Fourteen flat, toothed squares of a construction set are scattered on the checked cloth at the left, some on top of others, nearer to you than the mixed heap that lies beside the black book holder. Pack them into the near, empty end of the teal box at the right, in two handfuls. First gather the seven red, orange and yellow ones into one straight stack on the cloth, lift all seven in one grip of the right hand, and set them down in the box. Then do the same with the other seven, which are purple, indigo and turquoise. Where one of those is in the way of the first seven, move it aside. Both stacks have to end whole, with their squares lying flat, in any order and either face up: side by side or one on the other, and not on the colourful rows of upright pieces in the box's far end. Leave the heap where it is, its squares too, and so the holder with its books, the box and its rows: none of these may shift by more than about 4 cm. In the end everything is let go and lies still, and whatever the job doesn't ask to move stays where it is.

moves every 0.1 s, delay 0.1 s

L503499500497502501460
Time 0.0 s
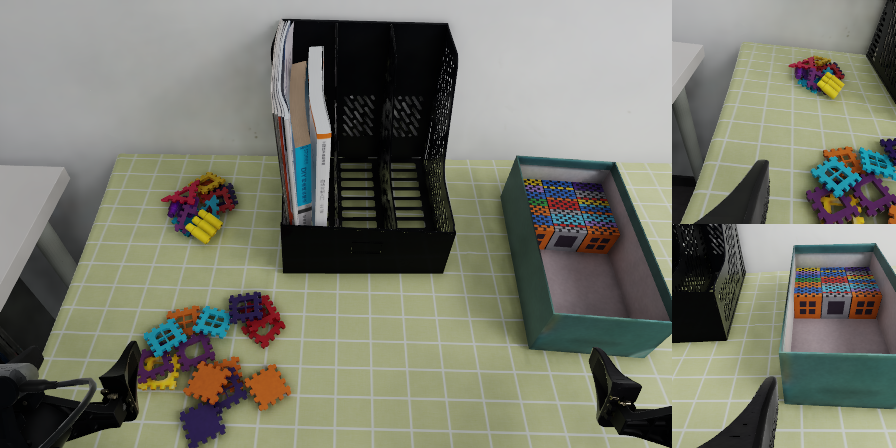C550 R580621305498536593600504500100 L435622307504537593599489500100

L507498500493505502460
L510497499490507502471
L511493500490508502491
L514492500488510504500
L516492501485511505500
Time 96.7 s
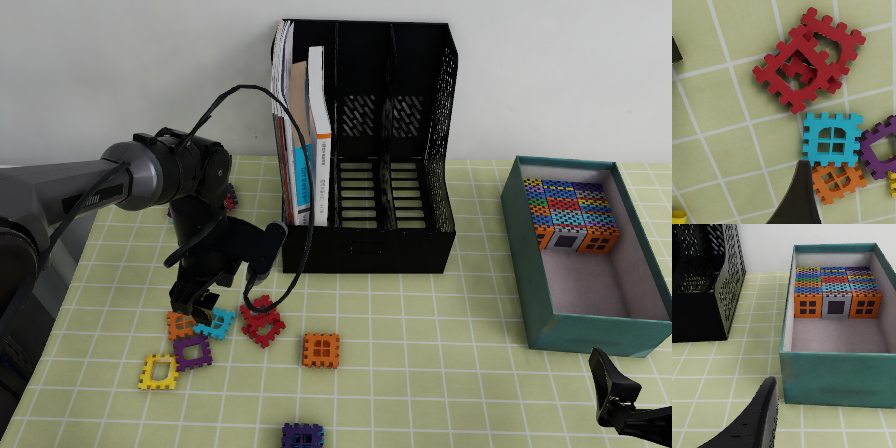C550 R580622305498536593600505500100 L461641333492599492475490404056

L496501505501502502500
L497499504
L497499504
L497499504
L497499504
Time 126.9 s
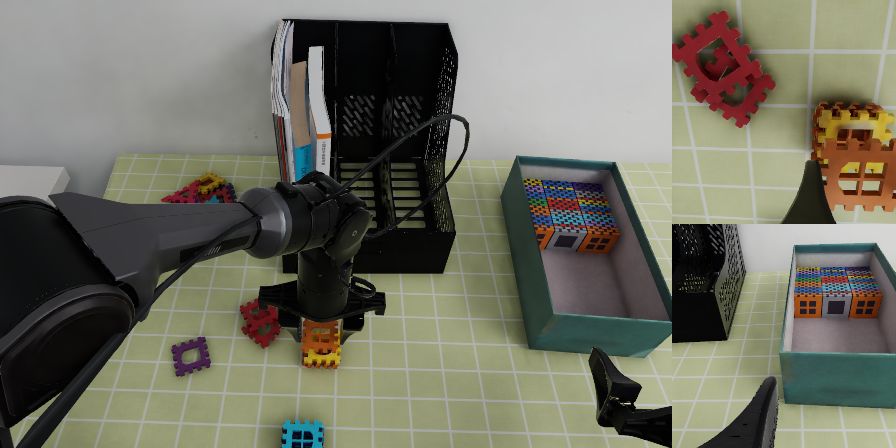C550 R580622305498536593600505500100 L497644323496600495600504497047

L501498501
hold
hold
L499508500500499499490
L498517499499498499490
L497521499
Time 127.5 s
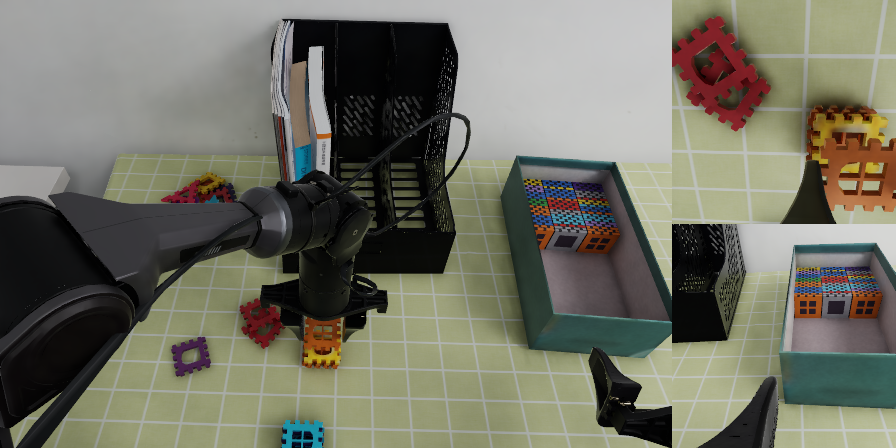C550 R580622305498536593600505500100 L497644324498600496600502497047

L496522498
L497517497
L497512498
L497508498498499501514
L496506497
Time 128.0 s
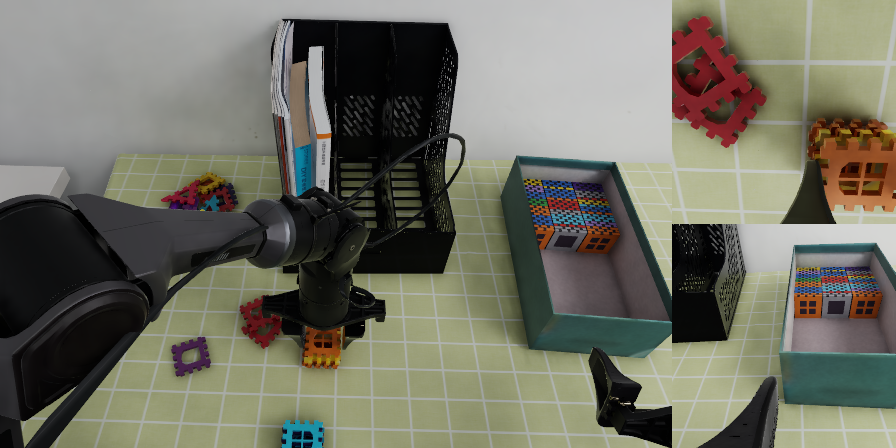C550 R580622305498536593600505500100 L497649324498600496600502498048

L496505497
L496505497498499501491
L496505497498499501491
L497504498499499501495
L498503499
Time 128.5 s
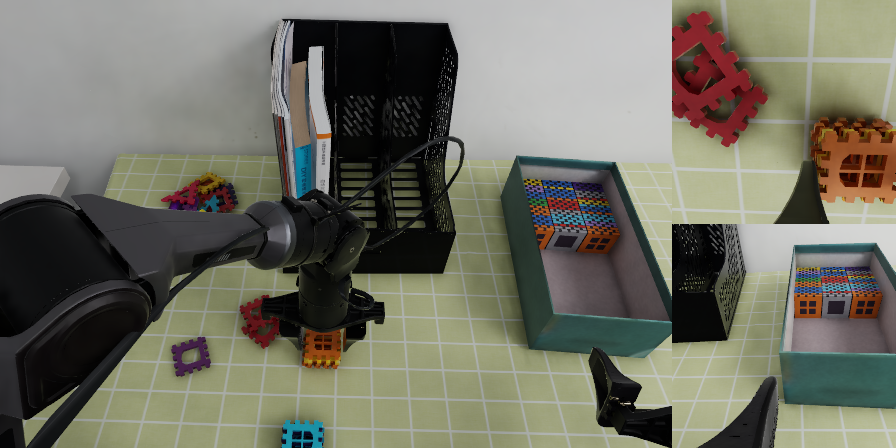C550 R580622305498536593600505500100 L497650323498600495600502498051

L499501500
hold
L499489500500500500506
L499478500500500500506
L495474503501508499500
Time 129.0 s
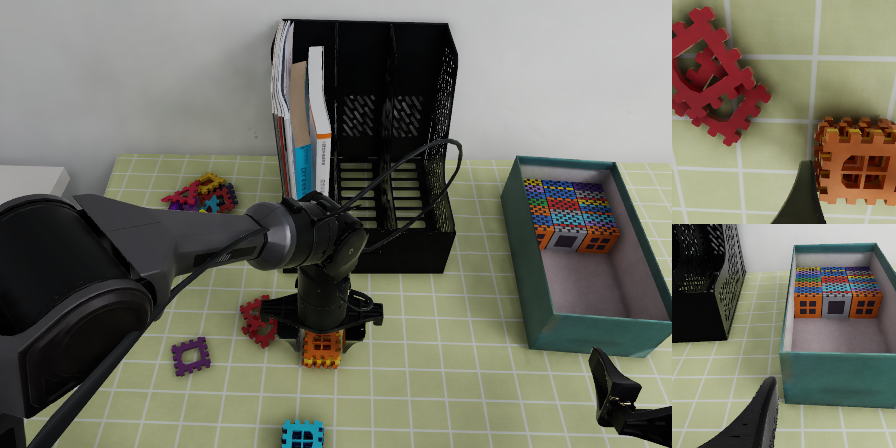C550 R580622305498536593600505500100 L497650323497600495600503499054

L492472505503516498500
L486477508504523498500
L482483509504525498500
L478488509503526499500
L478491510504526499500
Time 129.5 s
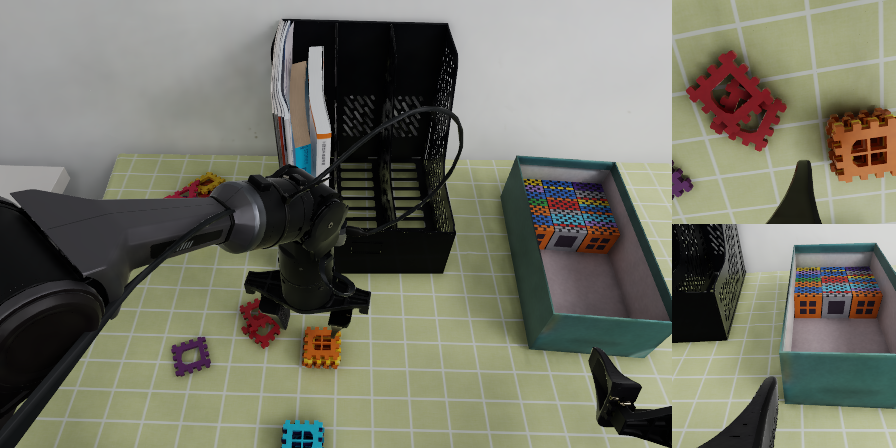C550 R580622305498536593600505500100 L493643325500600498598500481056

L479492510504527498500
L480493511505527497500
L480493512505527497500
L480494512505526497500
L481494512505526497500
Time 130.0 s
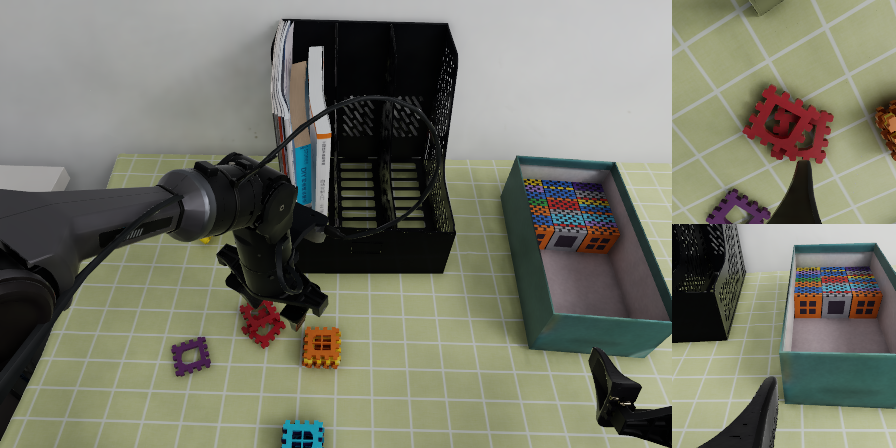C550 R580622305498536593600505500100 L483641329502600500586498448056

L481495511505526497500
L488496508504518498500
L490497507504516498500
L491497507503515498500
L490497507503516498500
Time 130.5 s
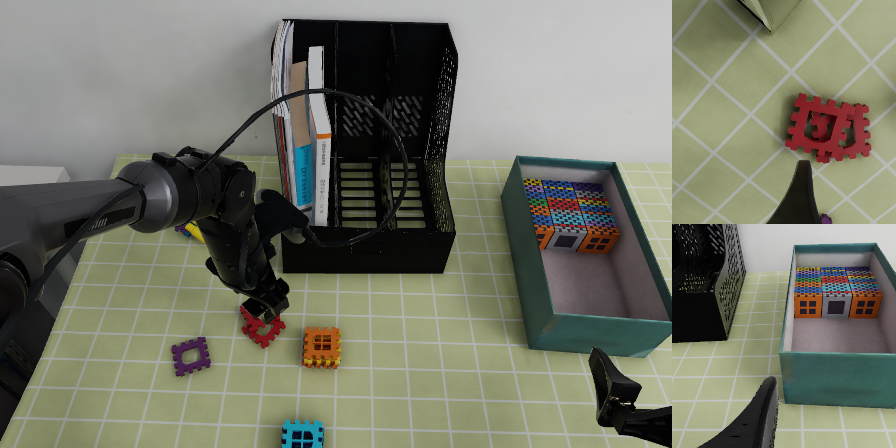C550 R580622305498536593600505500100 L475641333506600502566498425056

L493496505503512498500
L495498504503510498500
L496499504503510498500
L497499504503509498500
L499501503502506499500
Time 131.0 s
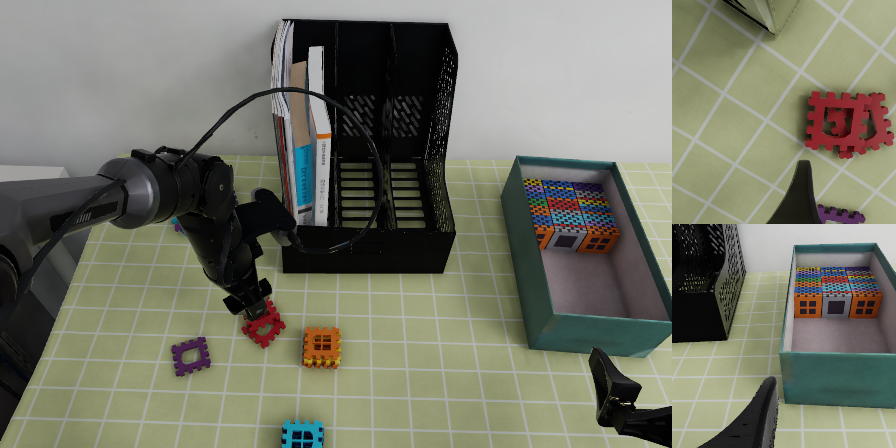C550 R580622305498536593600505500100 L471642335509600503554498416056

L501503501502503499500
L501504501
L501503500
L502501501
hold
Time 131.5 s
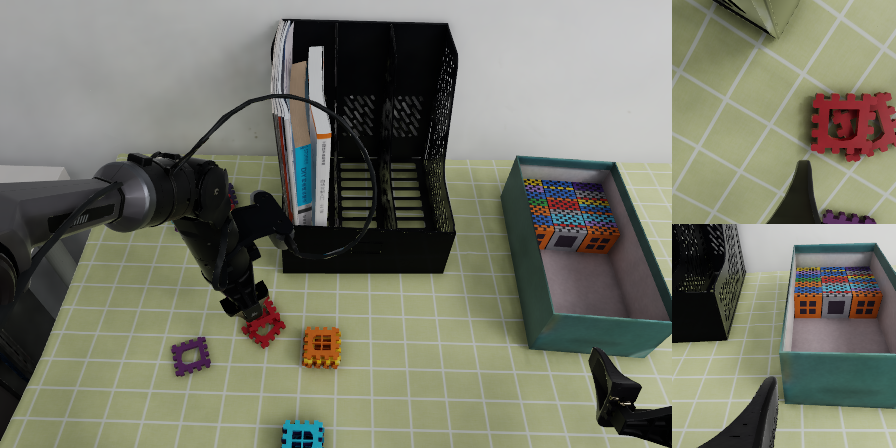C550 R580622305498536593600505500100 L471643335510599504551499414056

hold
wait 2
L503512500502502497500
L505525499504501493500
L506529500503501494500
L505527503502500497500
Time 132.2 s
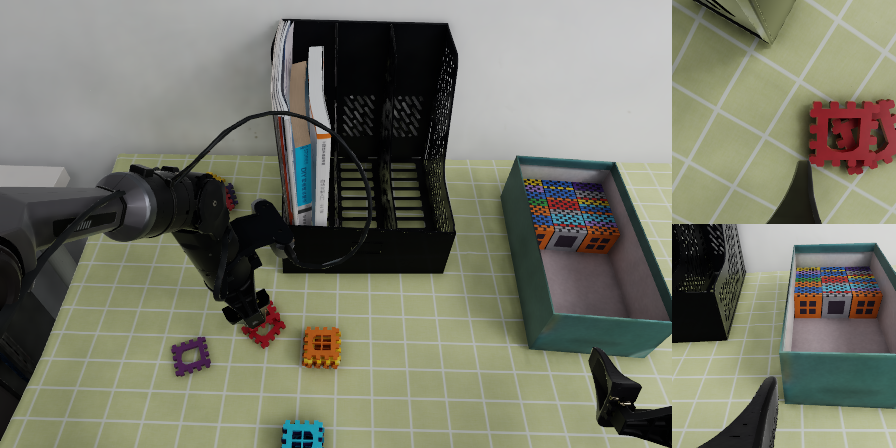C550 R580622305498536593600505500100 L472646335513599506550498413056

L504518504
L503512502
L503506500
L502503499
L501502499
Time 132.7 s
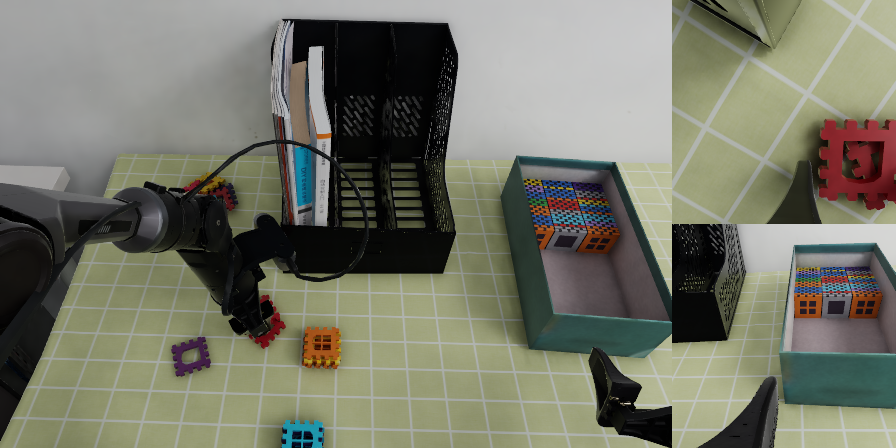C550 R580622305498536593600505500100 L473654336516598508551498414056

L501501498
L501501498
L501501498
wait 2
L501500499500501500479
L501500500500500500479
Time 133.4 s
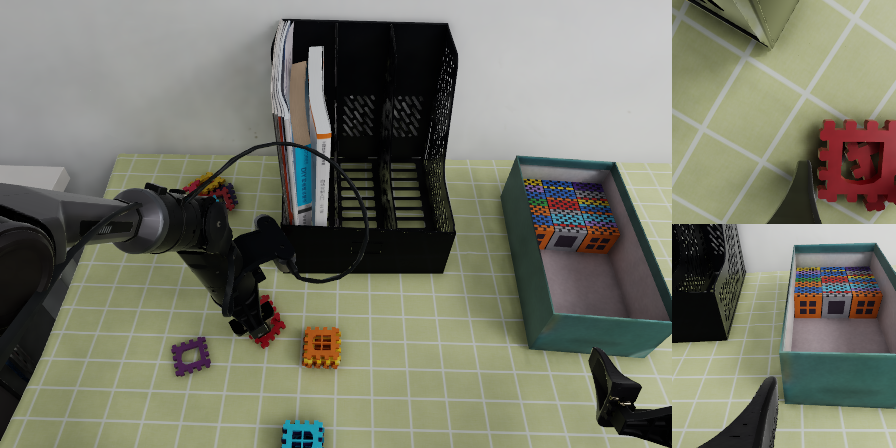C550 R580622305498536593600505500100 L473655336516598507551498414056

L501500500500500500489
L501500500500500500489
L500500500500500500489
L500487500
L500475500
L506465494500508500490
L511460489500516500490
L520466482501522501490
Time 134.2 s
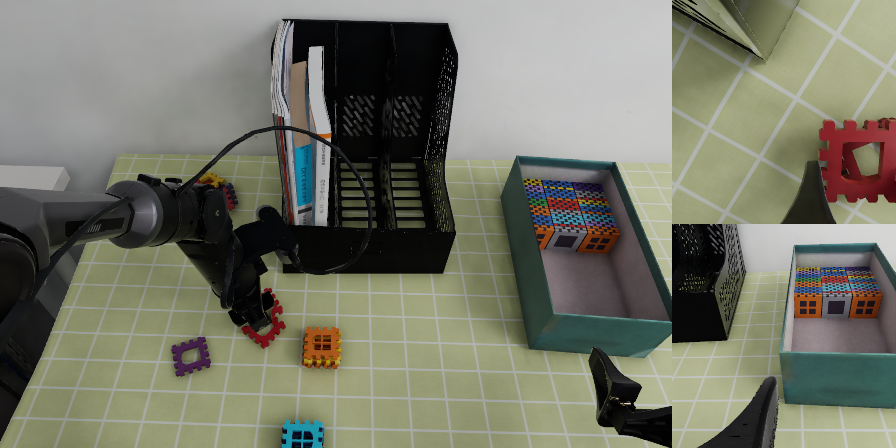C550 R580622305498536593600505500100 L475648335517598507548498412047

L526473478501524501490
L531481478501524502490
L530486480500522502490
L522490486501517501490
L518494489501515501490
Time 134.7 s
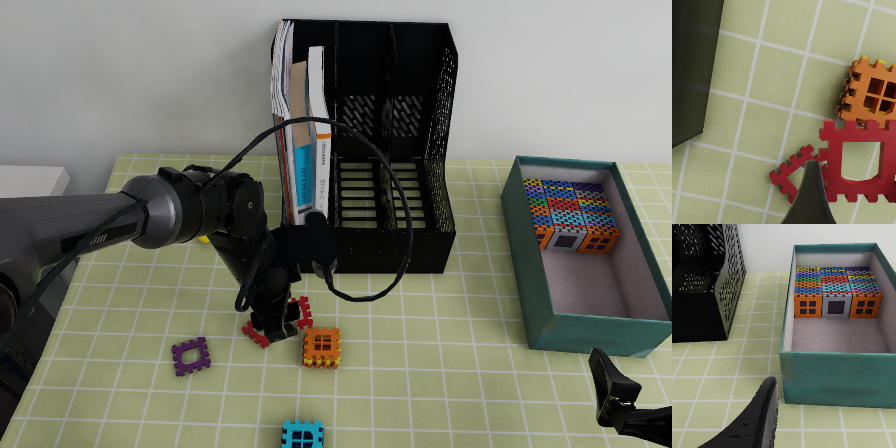C550 R580622305498536593600505500100 L485640328519598502522498402047

L516497492500513501490
L515498493500511501490
L513500494500509501490
L510500495500508501490
L508499496500507501490
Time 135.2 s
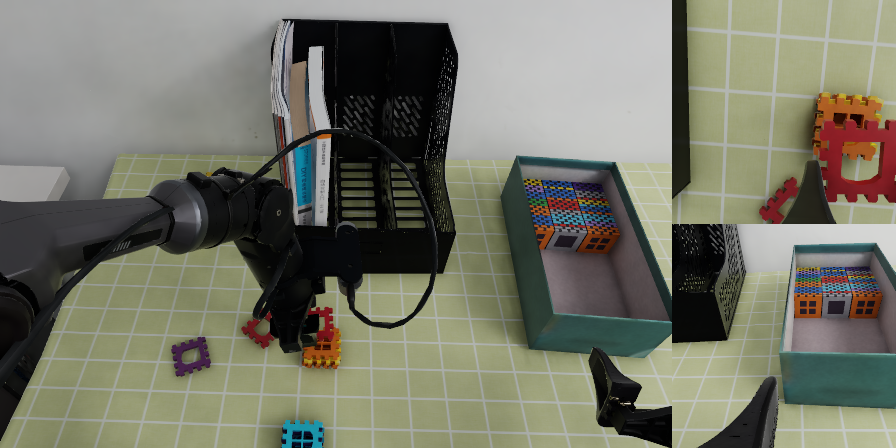C550 R580622305498536593600505500100 L492640324519598500505499400047

L505502498500505501490
L502504499499503501490
L501506501
L501505501
L501502501
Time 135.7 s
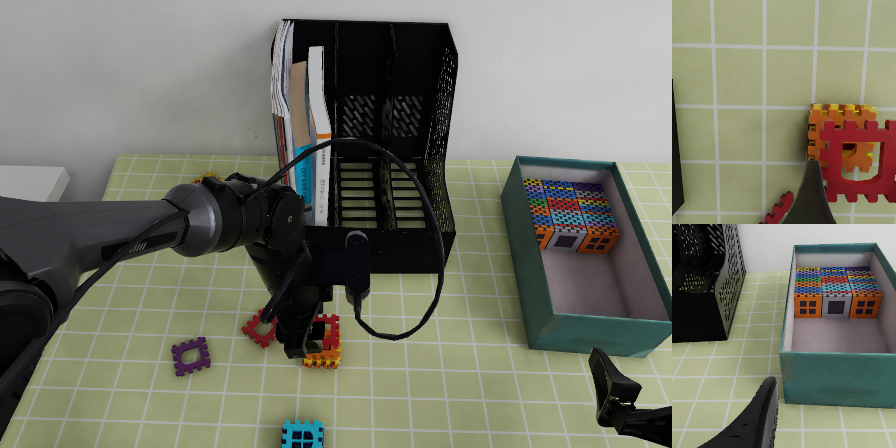C550 R580622305498536593600505500100 L494642323518598498499498400047

L501499502
L501498502
L501498502
L501498502
L501498502
L501499501
hold
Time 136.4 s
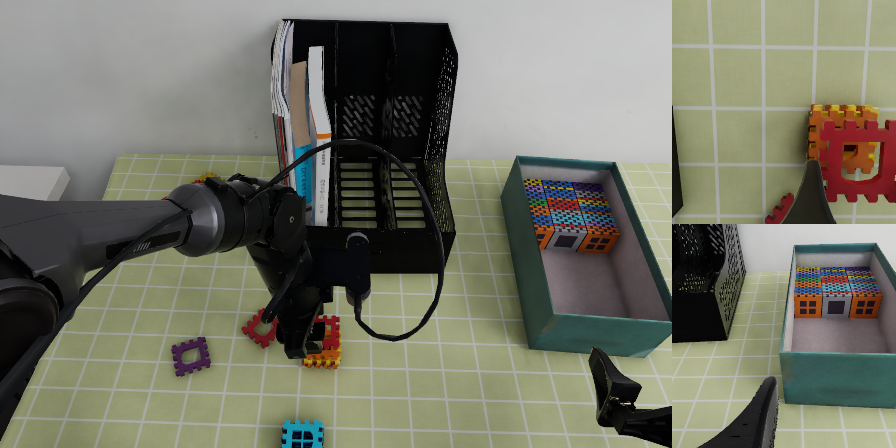C550 R580622305498536593600505500100 L494642323517598498499498400047

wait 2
L499508499501501500490
L498516498502502499490
L498519498
L498519497
L499513498
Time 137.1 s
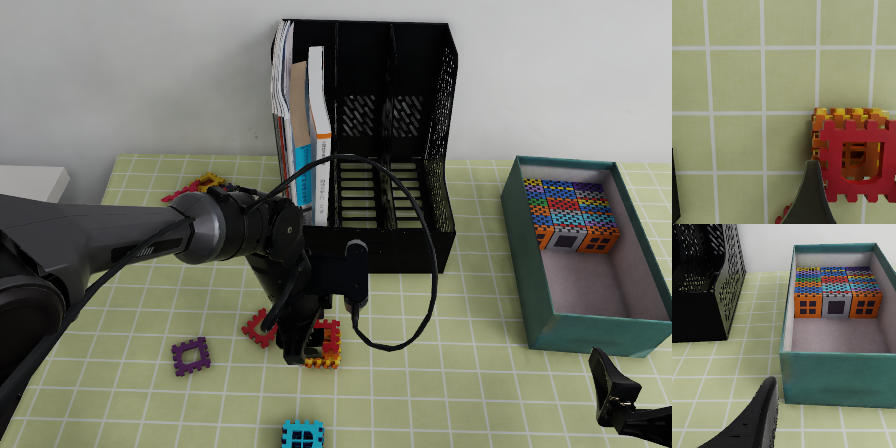C550 R580622305498536593600505500100 L494646323519598499497500400047

L499509498
L498505498499500501514
L498504497
L498503497
L498502497499500501491
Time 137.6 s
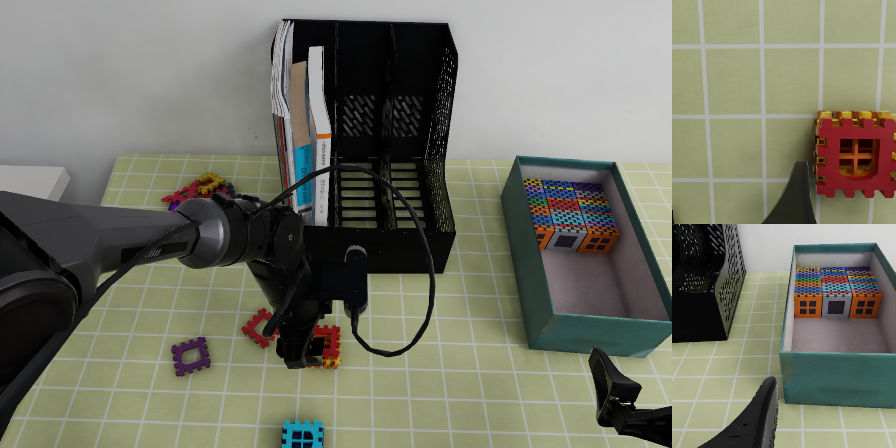C550 R580622305498536593600505500100 L494648323519598500497500400059

L498502497499500500491
L498502497499500500495
L498502498
hold
hold
